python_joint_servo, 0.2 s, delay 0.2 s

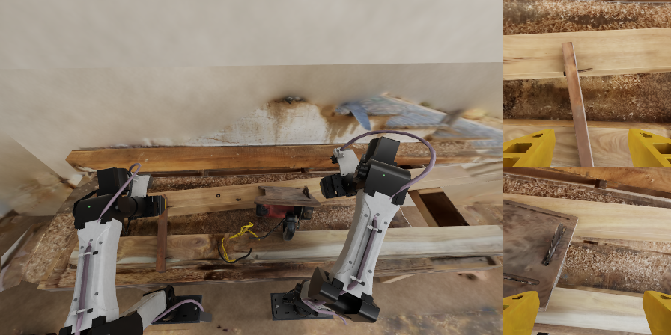R joints -28 84 112 -88 -14 -34, 283 -334 354, 55 -2 -84, 15 -98 12, 74. L joints 14 69 79 -70 7 10, 274 279 266, 51 1 -86, 5 -100 2, 53. Camera -61 -54 871, 63 -1 -78, -3 -100 0
right.servo_j([-0.486, 1.466, 1.962, -1.537, -0.236, -0.598])
right.gripper.move(0.074)
left.servo_j([0.242, 1.207, 1.379, -1.223, 0.120, 0.168])
left.gripper.move(0.053)

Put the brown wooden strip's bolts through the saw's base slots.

right.servo_j([-0.216, 1.396, 2.098, -1.552, -0.058, -0.499])
left.servo_j([0.257, 1.095, 1.164, -1.051, 0.095, 0.135])
left.gripper.move(0.052)
